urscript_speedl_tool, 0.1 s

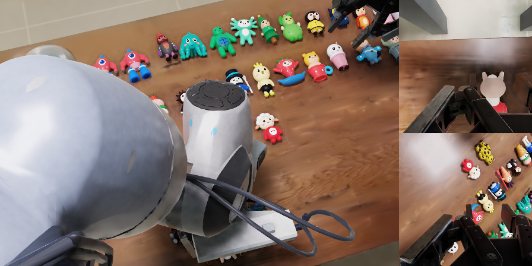R 232 652 550, -44 89 -11, -85 -38 37, 44. L 41 842 254, 6 96 -26, -97 -1 -26, 52. Camera 864, 0 87 49, 100 0 0

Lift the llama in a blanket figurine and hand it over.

speedl(in_tool([0.000, 0.000, 0.000, 0.00, 0.00, 0.00]), a=5) # right
rq_move(129) # right
speedl(in_tool([0.004, -0.002, -0.002, 0.00, 0.00, 0.00]), a=5) # left
rq_move(104) # left
